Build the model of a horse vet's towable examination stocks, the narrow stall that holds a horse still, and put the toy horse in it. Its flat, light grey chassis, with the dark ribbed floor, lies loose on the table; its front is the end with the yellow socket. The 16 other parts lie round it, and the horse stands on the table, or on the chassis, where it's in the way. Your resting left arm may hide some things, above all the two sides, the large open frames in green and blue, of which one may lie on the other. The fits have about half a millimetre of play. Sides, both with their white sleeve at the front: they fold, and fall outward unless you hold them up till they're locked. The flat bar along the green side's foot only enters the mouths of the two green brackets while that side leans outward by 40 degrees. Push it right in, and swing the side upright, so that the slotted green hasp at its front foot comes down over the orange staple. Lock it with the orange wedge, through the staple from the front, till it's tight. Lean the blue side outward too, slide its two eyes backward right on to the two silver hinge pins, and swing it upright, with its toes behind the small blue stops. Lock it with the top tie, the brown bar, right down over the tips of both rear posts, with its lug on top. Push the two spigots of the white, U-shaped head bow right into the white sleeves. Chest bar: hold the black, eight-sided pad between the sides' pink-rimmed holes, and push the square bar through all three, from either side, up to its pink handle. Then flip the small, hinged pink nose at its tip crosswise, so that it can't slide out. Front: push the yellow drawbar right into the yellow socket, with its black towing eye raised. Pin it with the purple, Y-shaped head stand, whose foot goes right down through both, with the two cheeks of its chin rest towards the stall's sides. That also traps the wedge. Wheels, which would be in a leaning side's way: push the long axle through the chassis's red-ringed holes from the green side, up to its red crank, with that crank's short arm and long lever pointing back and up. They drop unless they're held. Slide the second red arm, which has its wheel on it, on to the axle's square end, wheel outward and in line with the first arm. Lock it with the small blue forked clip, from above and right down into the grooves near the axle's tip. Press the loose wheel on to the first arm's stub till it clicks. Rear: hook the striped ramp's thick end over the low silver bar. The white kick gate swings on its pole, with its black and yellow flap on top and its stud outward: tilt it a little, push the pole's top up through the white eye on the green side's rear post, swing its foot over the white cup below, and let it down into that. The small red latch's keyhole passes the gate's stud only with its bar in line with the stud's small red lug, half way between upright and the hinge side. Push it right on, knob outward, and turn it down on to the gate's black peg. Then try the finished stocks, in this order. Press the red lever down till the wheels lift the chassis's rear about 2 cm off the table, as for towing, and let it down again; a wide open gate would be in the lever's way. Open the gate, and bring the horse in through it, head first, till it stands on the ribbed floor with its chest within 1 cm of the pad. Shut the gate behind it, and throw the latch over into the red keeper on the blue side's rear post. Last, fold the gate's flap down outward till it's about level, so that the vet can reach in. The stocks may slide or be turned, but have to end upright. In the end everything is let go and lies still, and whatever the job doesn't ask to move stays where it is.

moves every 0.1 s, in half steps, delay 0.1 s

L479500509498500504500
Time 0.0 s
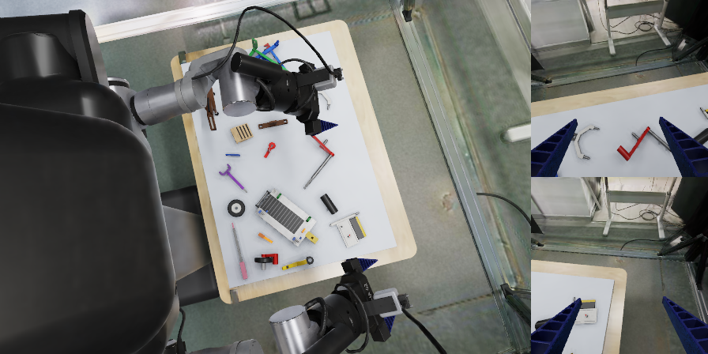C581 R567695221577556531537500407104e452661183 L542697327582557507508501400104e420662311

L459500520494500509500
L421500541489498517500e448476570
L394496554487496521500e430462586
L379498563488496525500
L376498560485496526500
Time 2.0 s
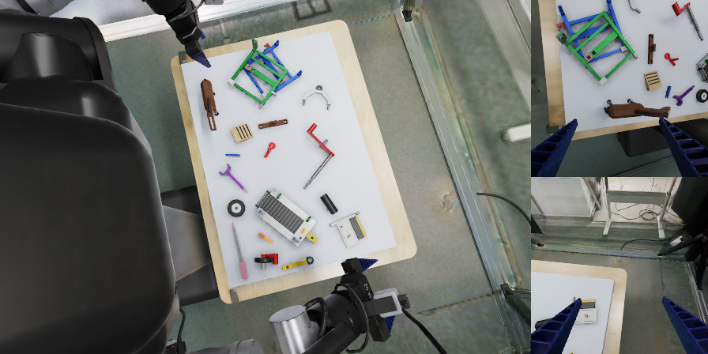C581 R567695221577556531537500407104e452661182 L461701364538591481523471407104e385630340

R457486511519504523460
R429476516524508538460e513496473
R407472521525512551460e528494468
R403476525515512554467
R407486522506516554483
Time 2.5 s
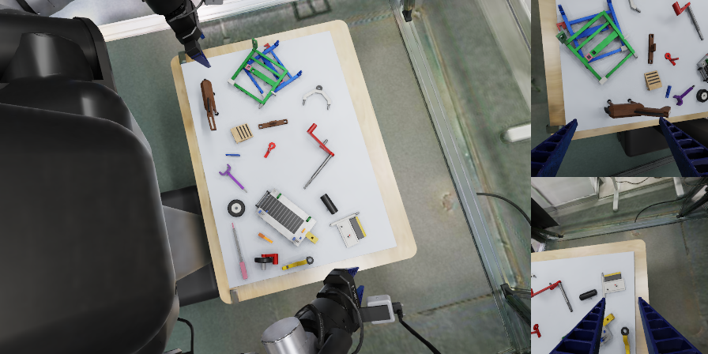C581 R549692225557573536524527407037e456661179 L461701364537591481523471407104e385630340

R417492524501518550495e561500510
R431492521498516542500e563494500
R447496513492510531500
R458496513490508524500
R470524516481496514500e576464447
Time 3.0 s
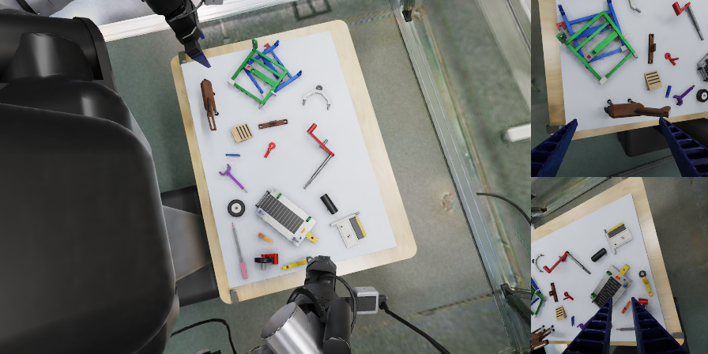C581 R530690230529591529497531405026e470659178 L461701364537591481523471407104e385630340

R481546525476488505500
R508576540481482492500
R532596548489476480500e510496502
R538608546490474477500e504498502
R541608543488474476500
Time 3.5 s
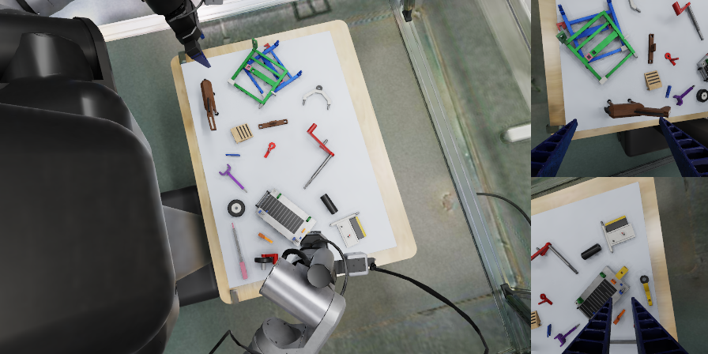C581 R532707239532593520511517402026e480655174 L461701364537591481523471407104e385630340

R539608546490476477500
R541606547490476477500
R535598540491478479500
R532590537492480482500
R523566522493486486500
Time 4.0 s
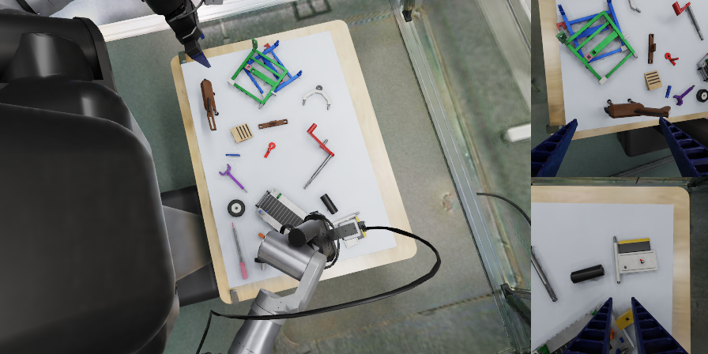C581 R544732251548585522535505406026e481657181 L461701364537591481523471407104e385630340

R514544512495490491500
R508520507497496497500
R501506503
hold
hold
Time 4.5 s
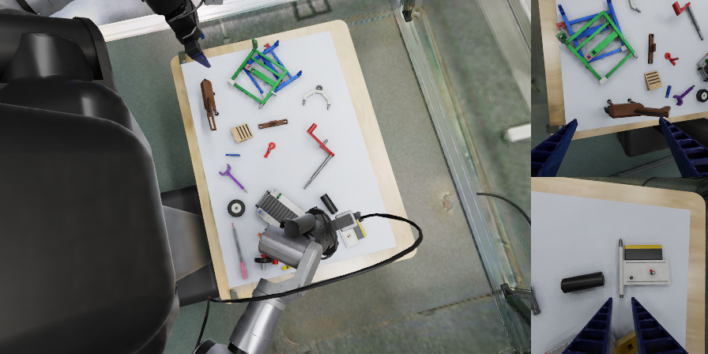C581 R547740254551583522540500408026e482658187 L461701364537591481523471407104e385630340

hold
R502506501
R502510501
R502514501
R504514502
R504514502
